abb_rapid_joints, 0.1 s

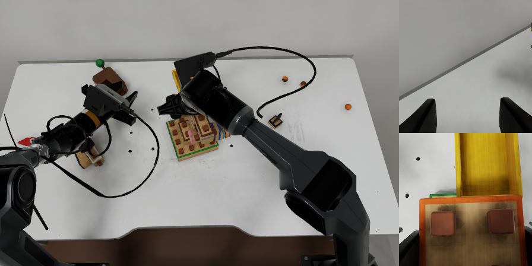R joints 46 121 -114 -15 61 32, 399 28 207, 47 15 -87, 30 -95 0, 63. L joints 4 107 -50 50 -45 -19, 471 202 163, 80 -51 -31, -57 -81 -14, 45. Camera -1 4 850, 44 0 -90, -2 -100 -1
T_ROB_R: MoveAbsJ [46.4,121.0,-114.0,-15.3,61.3,31.6], vmax, fine, tool0;
T_ROB_R: g_MoveTo 63.0;
T_ROB_L: MoveAbsJ [3.5,107.4,-50.2,49.7,-45.3,-19.5], vmax, fine, tool0;
T_ROB_L: g_MoveTo 45.5;

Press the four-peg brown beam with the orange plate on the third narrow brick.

T_ROB_R: MoveAbsJ [46.5,121.5,-112.4,-15.2,61.5,31.9], vmax, fine, tool0;
T_ROB_R: g_MoveTo 22.4;
T_ROB_L: g_MoveTo 46.0;
